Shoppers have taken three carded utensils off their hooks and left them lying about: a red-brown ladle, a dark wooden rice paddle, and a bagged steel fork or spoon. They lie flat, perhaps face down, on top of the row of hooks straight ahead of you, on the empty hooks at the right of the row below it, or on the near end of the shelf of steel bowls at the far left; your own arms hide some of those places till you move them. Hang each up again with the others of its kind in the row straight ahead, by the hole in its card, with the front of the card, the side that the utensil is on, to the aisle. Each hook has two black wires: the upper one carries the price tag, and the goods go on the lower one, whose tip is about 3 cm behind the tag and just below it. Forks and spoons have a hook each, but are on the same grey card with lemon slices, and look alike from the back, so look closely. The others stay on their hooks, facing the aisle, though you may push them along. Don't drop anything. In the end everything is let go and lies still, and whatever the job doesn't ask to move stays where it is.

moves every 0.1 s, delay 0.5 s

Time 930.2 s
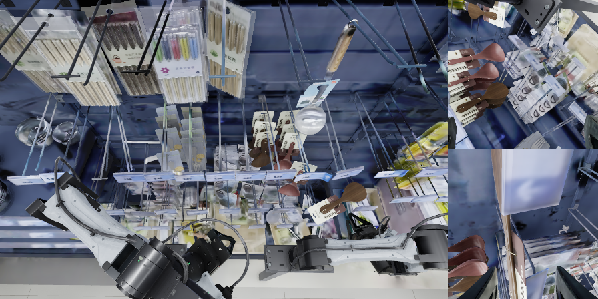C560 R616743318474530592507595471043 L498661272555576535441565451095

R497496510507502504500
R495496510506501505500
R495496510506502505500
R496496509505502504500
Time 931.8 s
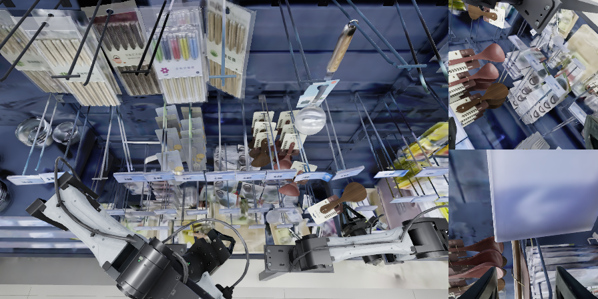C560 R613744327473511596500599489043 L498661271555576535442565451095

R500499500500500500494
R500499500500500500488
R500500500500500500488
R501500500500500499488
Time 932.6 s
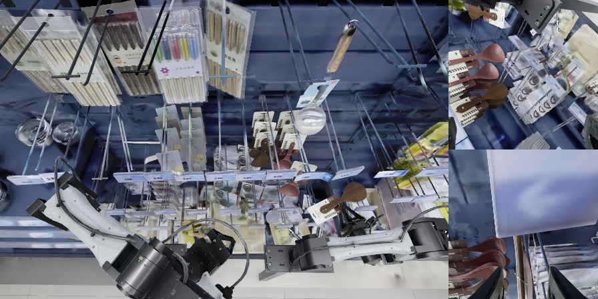C560 R613743327473510596499599489033 L498661271555576535441565451095

R501500500500500499494
R501500500500500500495
hold
hold
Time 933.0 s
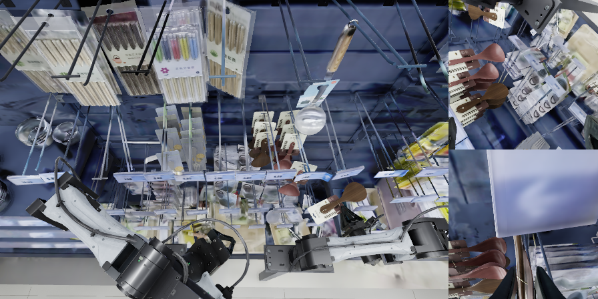C560 R613743327473510596498599489013 L498661271555576535441565451095

hold
R499501500499499500504
hold
hold
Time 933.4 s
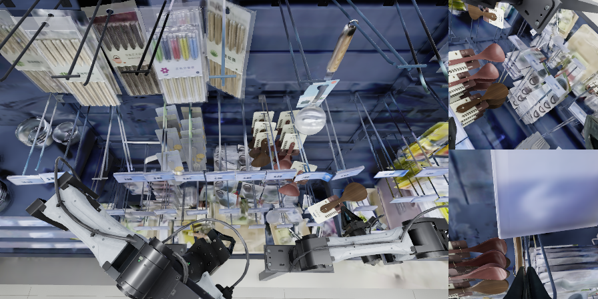C560 R613743327474510596499599490002 L498661271555576535441565451095

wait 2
R498490498
R496480497499498501500
R499471491
R504464486
R508458482502502496500
R510454479502505494500
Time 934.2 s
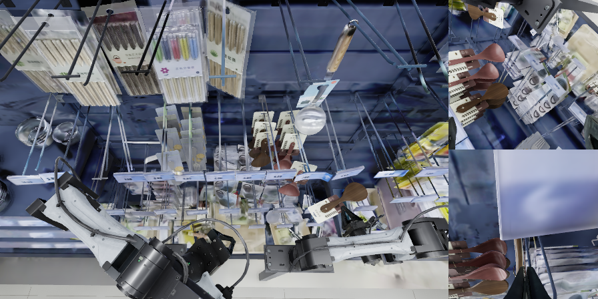C560 R613743327474510596499599490002 L498661271555576535441565451095

R509460484502505494500
R509459485501506493500
R510459485501507492500
R511455482501508492500
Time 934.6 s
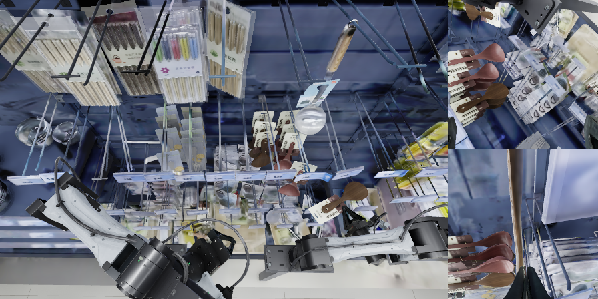C560 R612737325471512595499599487002 L498661271555576535441565451095

R511464485501507493500
R511464485502507493500
R509462485502508494500
R511456482501509492500
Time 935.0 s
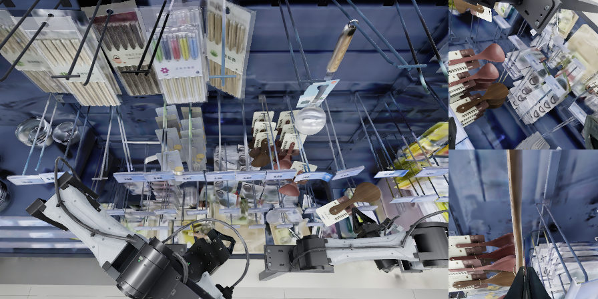C560 R615725320475514596505599487002 L498661271555576535441565451095

R511462485501508493500
R512462486501508492500
R511462486502509494500
R513457483501510493500
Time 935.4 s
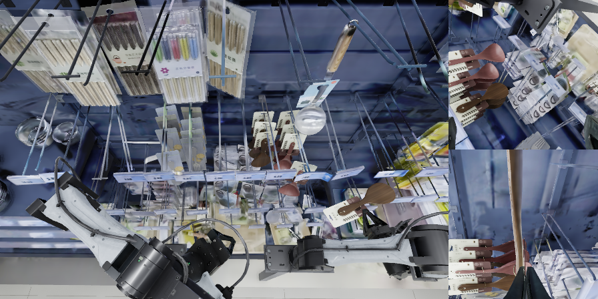C560 R619714315483516597512598486002 L498661271555576535441565451095

R512462486502509494500
R513460487502509494500
R514459487503510493500
R518452485502511490500
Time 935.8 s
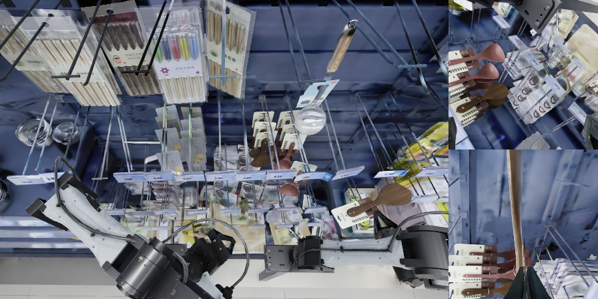C560 R622704311491519598520597484002 L498661271555576535441565451095

R517457487503510491500
R517455489503510490500
R516453490504509491500
R517447489504510489500
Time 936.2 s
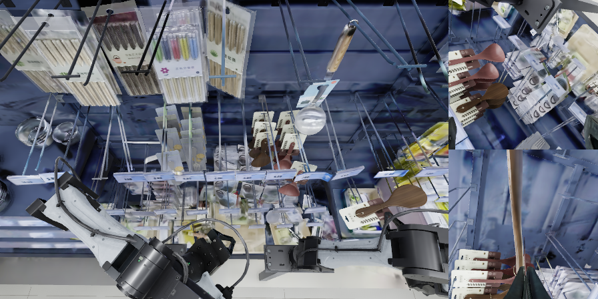C560 R624695307497520598525595481002 L498661271555576535441565451095

R516453490505509490500
R513452493505508489500
R511450495505507489500
R511443495505507487500
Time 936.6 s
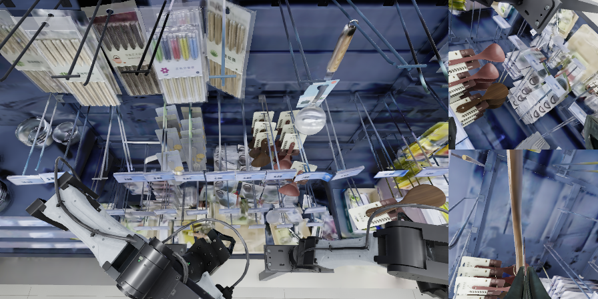C560 R628684304506522597533592477002 L498661271555576535441565451095

R510449496505507488500
R507449499506506488500
R504449501506504488500
R505443503505503485500
